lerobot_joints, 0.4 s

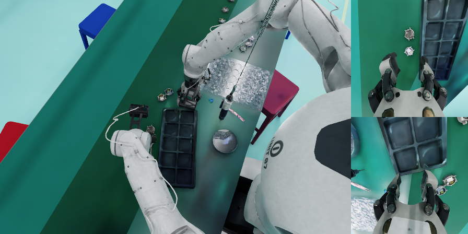R joints 0 -43 -39 -74 -55 -41 -3, 399 -251 47, -4 41 -91, 99 13 1, 55. L joints 39 -86 -41 -62 57 -32 -66, 485 -26 112, 14 -38 -91, -94 -34 0, 55. Camera 258 186 962, 16 -37 -92, -91 -41 0
{"right_j1.pos": 0.3, "right_j2.pos": -43.1, "right_j3.pos": -39.4, "right_j4.pos": -74.3, "right_j5.pos": -54.6, "right_j6.pos": -41.1, "right_j7.pos": -2.5, "right_grip.pos": 45, "left_j1.pos": 38.8, "left_j2.pos": -86.4, "left_j3.pos": -41.4, "left_j4.pos": -62.2, "left_j5.pos": 57.1, "left_j6.pos": -32.1, "left_j7.pos": -65.6, "left_grip.pos": 45}

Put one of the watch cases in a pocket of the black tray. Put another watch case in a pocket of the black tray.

{"right_j1.pos": -1.0, "right_j2.pos": -46.5, "right_j3.pos": -38.8, "right_j4.pos": -63.5, "right_j5.pos": -44.5, "right_j6.pos": -42.1, "right_j7.pos": -0.7, "right_grip.pos": 45, "left_j1.pos": 38.8, "left_j2.pos": -86.6, "left_j3.pos": -40.9, "left_j4.pos": -60.6, "left_j5.pos": 57.9, "left_j6.pos": -32.4, "left_j7.pos": -63.9, "left_grip.pos": 46}
